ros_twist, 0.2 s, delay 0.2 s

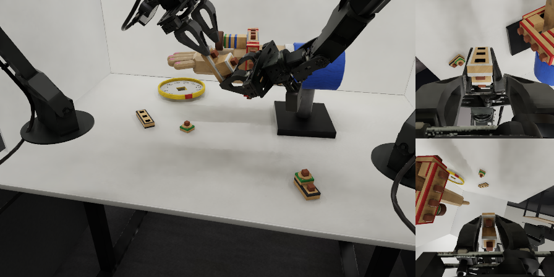R 240 21 211, 31 83 -46, -94 19 -29, 31. L 228 67 294, 17 -52 -84, 93 -20 31, 46. Camera -451 -73 476, 84 17 -52, 20 -98 0

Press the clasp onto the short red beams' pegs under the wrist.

right_twist: {linear: {x: 0.001, y: -0.002, z: -0.002}, angular: {x: 0.00, y: 0.00, z: 0.00}}
right_gripper: {position: 0.000}
left_twist: {linear: {x: 0.000, y: 0.000, z: 0.000}, angular: {x: 0.00, y: 0.00, z: 0.00}}
left_gripper: {position: 0.046}
